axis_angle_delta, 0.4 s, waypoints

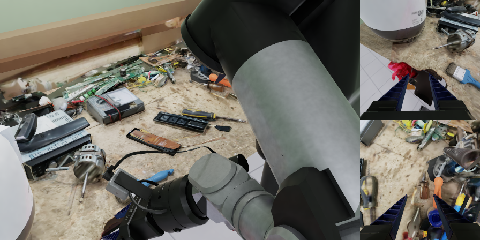R 416 -306 63, 47 19 -86, 37 -93 0, 71. L 172 348 59, 71 39 -59, 47 -88 -1, 55. Camera -225 549 637, 57 -58 -59, -71 -70 0

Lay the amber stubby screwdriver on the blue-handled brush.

right position: 0.2 -0.9 0.0; rotation: 0.01 0.02 -1.00 1.0; gripper: 7.2
left position: 0.0 0.0 0.0; gripper: 5.6
